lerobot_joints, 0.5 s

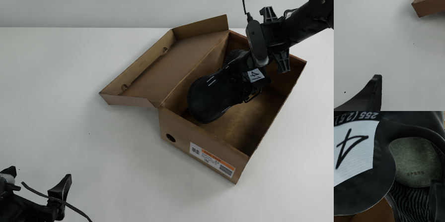R joints 6 123 -113 19 53 -111, 551 -187 145, 47 26 -84, 81 26 53, 8. L joints -17 55 1 -5 -27 -1, 241 251 109, 87 -17 -47, -16 -99 5, 100. Camera 34 32 581, 61 -2 -79, 0 -100 2
{"right_j1.pos": 6.4, "right_j2.pos": 123.4, "right_j3.pos": -113.0, "right_j4.pos": 18.6, "right_j5.pos": 53.0, "right_j6.pos": -111.0, "right_grip.pos": 8, "left_j1.pos": -16.9, "left_j2.pos": 55.0, "left_j3.pos": 0.6, "left_j4.pos": -4.5, "left_j5.pos": -26.8, "left_j6.pos": -0.6, "left_grip.pos": 100}

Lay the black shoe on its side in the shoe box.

{"right_j1.pos": 7.8, "right_j2.pos": 127.0, "right_j3.pos": -109.8, "right_j4.pos": 19.9, "right_j5.pos": 46.2, "right_j6.pos": -113.5, "right_grip.pos": 0, "left_j1.pos": -24.8, "left_j2.pos": 86.6, "left_j3.pos": -9.3, "left_j4.pos": -16.4, "left_j5.pos": -52.2, "left_j6.pos": 2.3, "left_grip.pos": 100}
